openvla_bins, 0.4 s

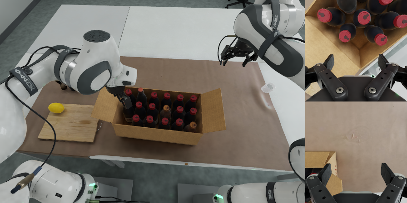R 390 -175 733, 3 52 85, 99 8 -8, 88. L -141 2 695, 1 52 85, 64 65 -41, 87. Camera 871, -1 -52 -85

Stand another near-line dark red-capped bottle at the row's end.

128 128 128 128 128 128 255 156 153 131 128 130 130 255
